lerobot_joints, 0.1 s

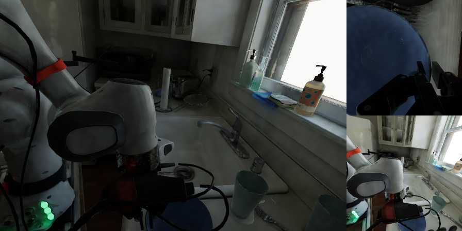R joints -7 -28 -52 -173 -60 154 -71, 230 -234 61, 8 -17 -98, -93 33 -14, 18. Camera 121 -478 479, 47 78 -42, 88 -47 11
{"j1.pos": -7.2, "j2.pos": -27.5, "j3.pos": -51.9, "j4.pos": -172.5, "j5.pos": -60.4, "j6.pos": 154.4, "j7.pos": -71.3, "grip.pos": 21}

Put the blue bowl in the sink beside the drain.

{"j1.pos": -6.9, "j2.pos": -26.1, "j3.pos": -52.2, "j4.pos": -172.2, "j5.pos": -60.6, "j6.pos": 155.5, "j7.pos": -70.4, "grip.pos": 0}
